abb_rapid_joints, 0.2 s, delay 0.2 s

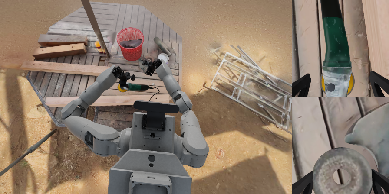R joints -44 -7 46 50 14 -30 58, 718 73 37, 12 49 -86, 97 -23 1, 80. L joints 28 54 -41 -104 -9 31 78, 511 226 147, -1 -35 -94, -100 1 1, 84. Camera -2 31 1299, 33 2 -94, 11 -99 2
T_ROB_R: MoveAbsJ [-43.7,-7.2,45.9,50.2,13.9,-30.2,58.0], vmax, fine, tool0;
T_ROB_R: g_MoveTo 80.0;
T_ROB_L: MoveAbsJ [28.0,54.0,-40.7,-103.7,-8.6,31.2,78.3], vmax, fine, tool0;
T_ROB_L: g_MoveTo 83.6;

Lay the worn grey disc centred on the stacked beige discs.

T_ROB_R: MoveAbsJ [-43.0,-12.2,45.1,58.5,13.6,-33.7,61.9], vmax, fine, tool0;
T_ROB_R: g_MoveTo 66.2;
T_ROB_L: g_MoveTo 84.9;
